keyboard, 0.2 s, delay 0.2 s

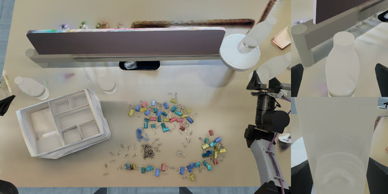R 463 748 278, 14 -18 97, 99 2 -14, 59. L -549 780 221, 63 -2 77, 77 -2 -64, 87. Camera 1002, 1 97 24, 100 -1 0

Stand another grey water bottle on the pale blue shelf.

R> d1 x18 L> r1
